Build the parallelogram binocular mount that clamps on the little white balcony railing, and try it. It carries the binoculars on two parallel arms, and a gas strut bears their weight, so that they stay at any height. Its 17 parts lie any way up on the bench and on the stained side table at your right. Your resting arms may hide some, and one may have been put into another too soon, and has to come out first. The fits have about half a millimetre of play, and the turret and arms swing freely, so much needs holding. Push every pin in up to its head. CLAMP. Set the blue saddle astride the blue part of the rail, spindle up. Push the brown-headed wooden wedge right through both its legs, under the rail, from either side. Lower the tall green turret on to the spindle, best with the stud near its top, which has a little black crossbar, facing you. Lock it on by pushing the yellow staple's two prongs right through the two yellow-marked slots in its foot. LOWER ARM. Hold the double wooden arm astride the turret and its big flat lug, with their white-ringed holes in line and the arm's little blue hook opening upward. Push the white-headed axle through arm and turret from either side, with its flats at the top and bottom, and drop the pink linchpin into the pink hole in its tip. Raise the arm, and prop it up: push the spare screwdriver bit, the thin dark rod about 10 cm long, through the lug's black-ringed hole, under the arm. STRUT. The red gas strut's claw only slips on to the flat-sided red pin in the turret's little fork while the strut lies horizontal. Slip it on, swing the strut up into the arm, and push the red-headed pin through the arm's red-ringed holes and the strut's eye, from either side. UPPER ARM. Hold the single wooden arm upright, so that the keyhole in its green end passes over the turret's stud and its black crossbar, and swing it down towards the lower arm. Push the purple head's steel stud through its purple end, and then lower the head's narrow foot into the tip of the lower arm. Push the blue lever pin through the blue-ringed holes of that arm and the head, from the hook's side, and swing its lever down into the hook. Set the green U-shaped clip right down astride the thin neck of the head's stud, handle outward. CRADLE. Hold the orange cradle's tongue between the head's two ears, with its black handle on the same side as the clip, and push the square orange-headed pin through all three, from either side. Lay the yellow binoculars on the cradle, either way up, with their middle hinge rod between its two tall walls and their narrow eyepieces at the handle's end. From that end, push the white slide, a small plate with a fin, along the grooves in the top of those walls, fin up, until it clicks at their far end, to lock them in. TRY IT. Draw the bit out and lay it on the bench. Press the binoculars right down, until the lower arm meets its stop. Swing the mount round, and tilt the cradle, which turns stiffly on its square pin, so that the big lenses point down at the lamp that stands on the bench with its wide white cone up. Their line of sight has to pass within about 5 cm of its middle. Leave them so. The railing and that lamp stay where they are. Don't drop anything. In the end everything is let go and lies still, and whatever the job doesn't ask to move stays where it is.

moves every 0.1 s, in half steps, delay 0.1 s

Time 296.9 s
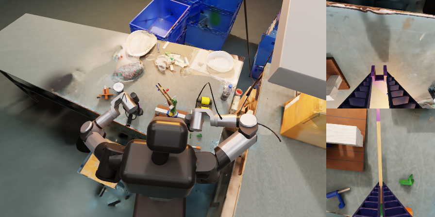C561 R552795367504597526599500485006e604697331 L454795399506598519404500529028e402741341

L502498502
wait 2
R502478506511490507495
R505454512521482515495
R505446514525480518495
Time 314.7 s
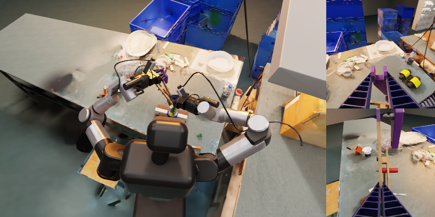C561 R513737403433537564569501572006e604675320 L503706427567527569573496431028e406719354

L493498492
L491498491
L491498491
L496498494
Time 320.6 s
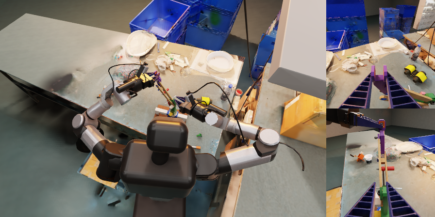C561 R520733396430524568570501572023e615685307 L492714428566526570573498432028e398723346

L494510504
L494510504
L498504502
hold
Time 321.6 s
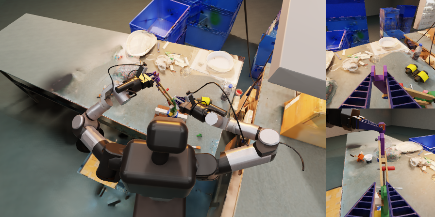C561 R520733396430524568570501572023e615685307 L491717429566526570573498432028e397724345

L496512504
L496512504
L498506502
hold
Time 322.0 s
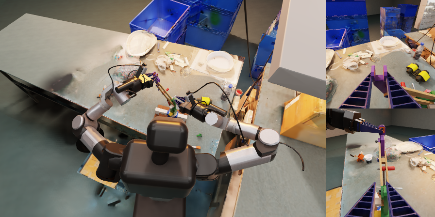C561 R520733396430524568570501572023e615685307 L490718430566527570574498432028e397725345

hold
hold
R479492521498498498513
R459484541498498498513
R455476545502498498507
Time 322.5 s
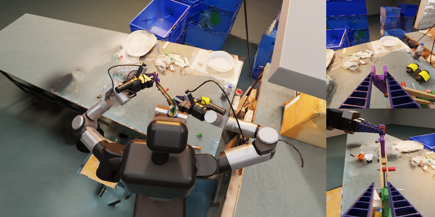C561 R517732398430525567569502572031e613684311 L490719430566527570574497432028e397725345

R457478547502500498514
R457478549500500498514e449460553
R459478545500500498508e451460545
R480486531
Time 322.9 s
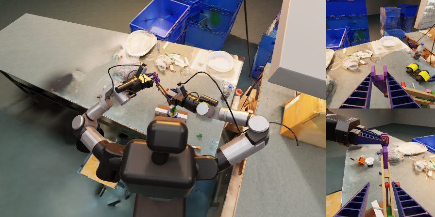C561 R508728407429526566568502573048e605678322 L490719430566527570574497432028e397725345

R483490523
R482490525
R479488523500500498500
R483488521
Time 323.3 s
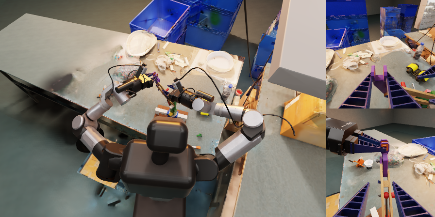C561 R504726412430527566569501573048e599675326 L490719430566527570574497432028e397725345

R485492517
R489494513
R491494511
R491494513
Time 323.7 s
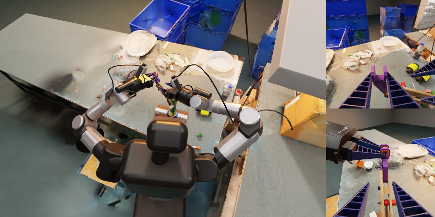C561 R501725414430527566568501573048e596673329 L490719430566527570574497432028e397725345

R489494513
R491494511
R494496506
R498498502
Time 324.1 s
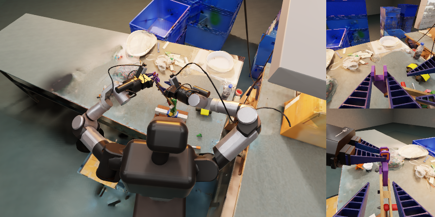C561 R499724416430527566569501573048e594673330 L490719430566527570574497432028e397725345

hold
hold
R485500517500498498500
R476504528
R480502525502500498500
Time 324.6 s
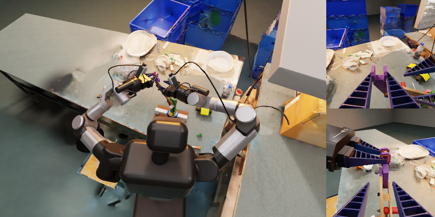C561 R497724418429528565568500573048e592673332 L490719430566527570574497432028e397725345

R485506519
R485506517
R487506517
R491504515
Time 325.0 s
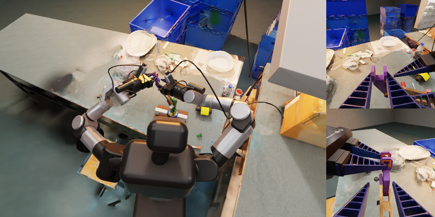C561 R493725422429528565568499574048e588673336 L490719430566527570574497432028e397725345

R493502512
R493504511
R491504511
R491504513
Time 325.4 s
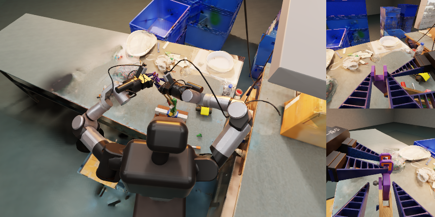C561 R491726424430528565568499574048e586674338 L490719430566527570574497432028e397725345

R495502508500500500460
R500502504500500500460
R500500502500500500465
R500500500500500500468
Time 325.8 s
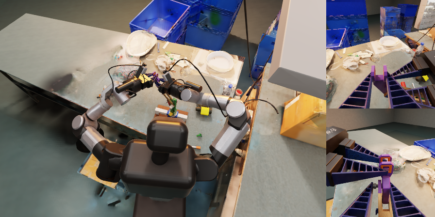C561 R490726425430528565568500574033e585675339 L490719430566527570574497432028e397725345

R500500500500502500468
R500500500500502500468
R500500500
hold
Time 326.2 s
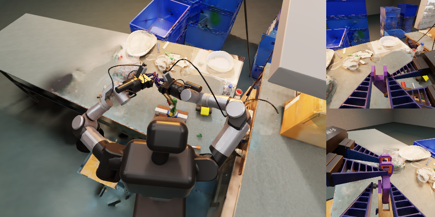C561 R490726425430528565568500573033e585674339 L490719430566527570574498432028e397725345

hold
hold
L500500500500500500519
L500500500500500500519
L500500500500500500515
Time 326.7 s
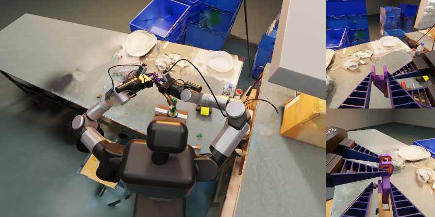C561 R491726425430528566568500573033e585674339 L490719430566527570574498432036e397725345

hold
hold
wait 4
L481492479
L461484456
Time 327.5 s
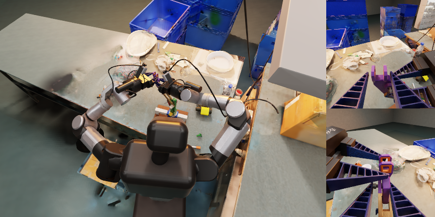C561 R491726425430528566568500573033e585674339 L489718429566527570573497432045e396724344

L466486464
L471506460498506504500
L467520448497510508500
L469518456499508508500
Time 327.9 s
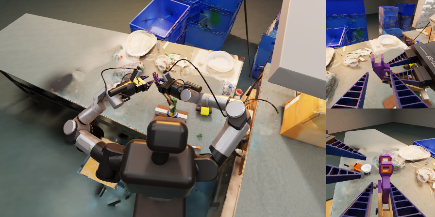C561 R491726425430528566568500573033e585674339 L483717420567528568571498430045e388721337

L477532459497510510500
L481548455495514512500
L481556453493516514500
L486534473495510508500
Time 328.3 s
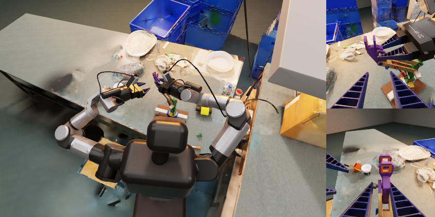C561 R491726425430528566568500573033e585674339 L478725411571536561565501424045e382718328

L486532473497510508494e491506481
L483546461495514512494e488508475
L481556453493516514500
L486534471497510508500
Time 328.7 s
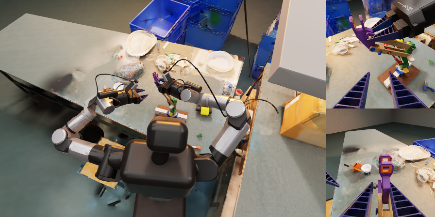C561 R491726425430528566568500573033e585674339 L475733404574543552557503418040e379718323

L486534471495508508500
L485548459495514512500
L483556453493516514500
L488534471495510508500
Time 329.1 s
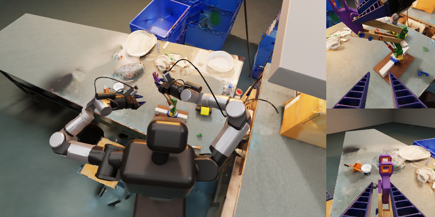C561 R491726425430528566568500573033e585674339 L472742396574550544549505413040e378719319

L508534473497508508495
L526546466497510510495
L535554458495514510500
L537550459495514508500
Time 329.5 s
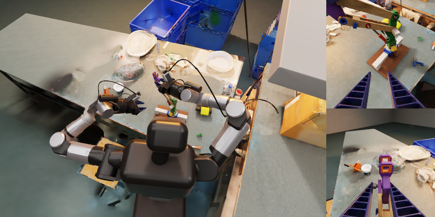C561 R491726425430528566568500573033e585674339 L475750390574556537542505409036e378720319

L542550461495512508500
L544550461497512510500
L526530474498508506500
L526530474496508506500e515526517
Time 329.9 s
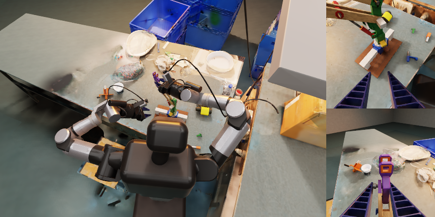C561 R491726425430528566568500573033e585674339 L482760383573562530535505406035e381724324

L536542470497510508500e524536525
L546548461497512508500
L526530476498508504500
L526530474496508504500
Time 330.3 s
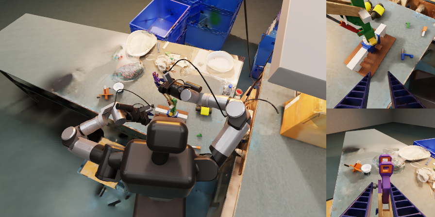C561 R491726425430528566568500573033e585674339 L489768377571566524529504404035e385730328

L534542470497510508500
L542550463497512510500
L526528476496508506500
L526528474496508506500
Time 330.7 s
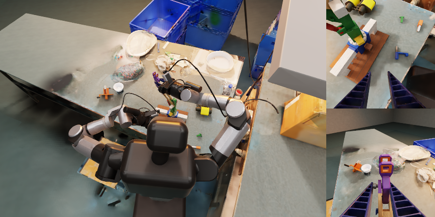C561 R491726425430528566568500573033e585674339 L496776372569570518522503403035e390735332

L534542472497510508500
L538548465497512508500
L523532480498506506500
L519526483496504504500
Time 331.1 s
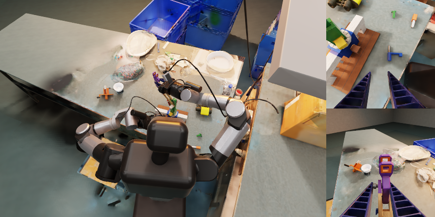C561 R491726425430528566568500573033e585674339 L502783366567573513516502401035e397740336

L519526483498506504500
L517524483498506504500
L513520487498504504500
L509516491498502504500
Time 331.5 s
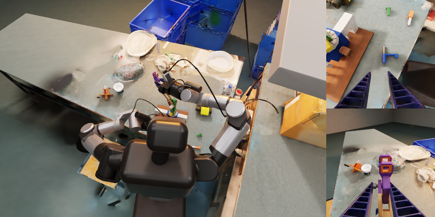C561 R491726425430528566568500573033e585674339 L506787363566575509512501401035e400743338

L507514491498502504500
L508512493
L508512493500502502500
L506512494500504504500
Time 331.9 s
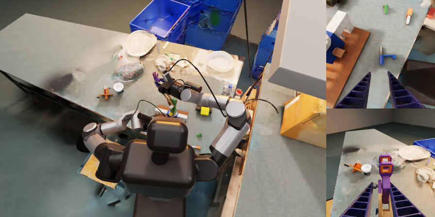C561 R491726425430528566568500573033e585674339 L508790361565576508511501401035e403745339

L506512494
L504508498
L500504498
hold
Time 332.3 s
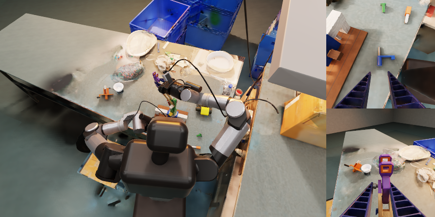C561 R491726425430528566568500573033e585674339 L510791360564577507510501400035e405746339

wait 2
L510528501
L518548503
L518550499496500502500
L514538499
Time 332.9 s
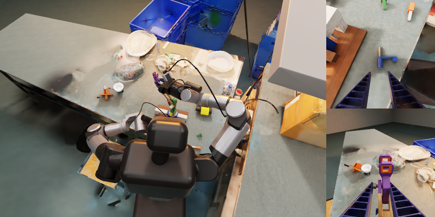C561 R491726425430528566568500573033e585674339 L512797361563577507510501400035e407749338

L514528501
L514524501
L512520501
L510516499
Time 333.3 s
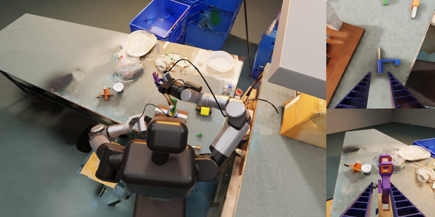C561 R491726425430528566568500573033e585674339 L515803361563578506510501400035e410752338

L508514499
L506512500
L506512500
L508512499
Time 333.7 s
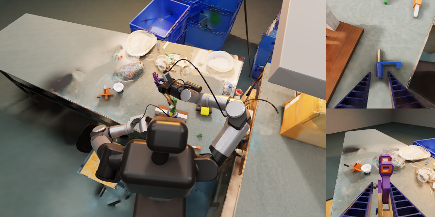C561 R491726425430528566568500573033e585674339 L517805361563578506510500400035e412753338

L508510499
L504506500
hold
hold
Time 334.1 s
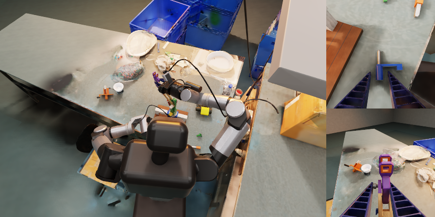C561 R491726425430528566568500573033e585674339 L518807361563578506510500400035e413754338

hold
L500502500500500500465
L500502500500500500465
L500500500500500500480
L500500500500500500488
